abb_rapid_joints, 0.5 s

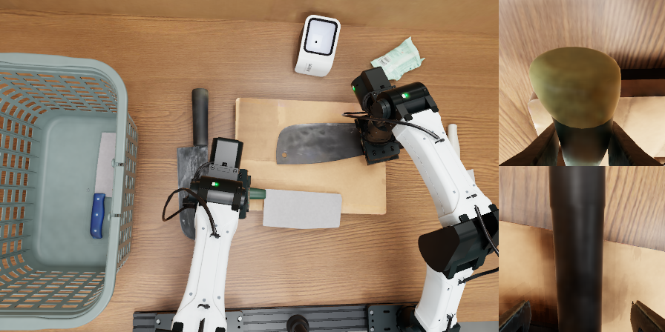R joints 18 140 125 -87 14 98, 417 -162 75, -14 -28 -95, -97 -16 19, 65. L joints -9 100 64 -50 15 -97, 307 156 72, 2 -28 -96, 100 -2 2, 30. Camera 296 205 851, 9 -9 -99, -1 -100 9
T_ROB_R: MoveAbsJ [17.7,140.1,125.4,-87.4,13.5,97.8], vmax, fine, tool0;
T_ROB_R: g_MoveTo 64.8;
T_ROB_L: MoveAbsJ [-8.7,100.4,63.9,-49.5,15.4,-96.6], vmax, fine, tool0;
T_ROB_L: g_MoveTo 30.1;

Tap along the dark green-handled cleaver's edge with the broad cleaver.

T_ROB_R: MoveAbsJ [17.2,139.1,120.9,-83.6,13.8,97.4], vmax, fine, tool0;
T_ROB_R: g_MoveTo 66.7;
T_ROB_L: g_MoveTo 0.0;
